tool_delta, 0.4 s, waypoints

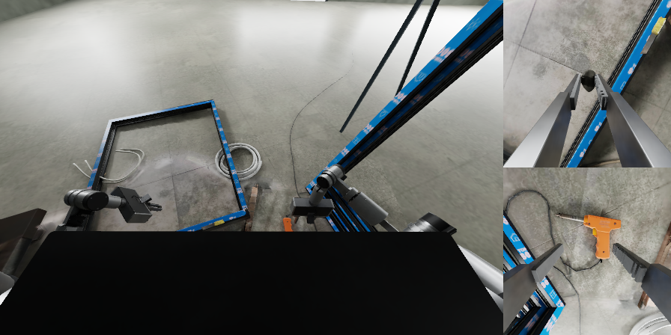R 254 790 223, 0 99 -17, -100 0 3, 67. L -439 732 271, 24 94 25, 71 1 -70, 20. Base. Camera 946, 0 82 57, 100 0 0

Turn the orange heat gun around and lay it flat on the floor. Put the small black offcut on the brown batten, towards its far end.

R500500500500500500501 L500500500500500500489 B506482479
